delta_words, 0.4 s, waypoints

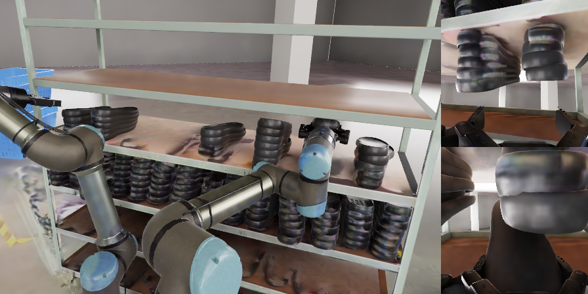R 343 275 1029, 36 -5 93, -93 -1 36, 82. L -639 272 1289, 60 24 77, -79 0 61, 87. Camera 1319, 1 32 95, 100 -3 0

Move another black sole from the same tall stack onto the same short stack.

R left 20 down 35 away 7 tipnear 6 ccw 1 tipleft 2 close 40 L right 0 tipaway 0 open 1
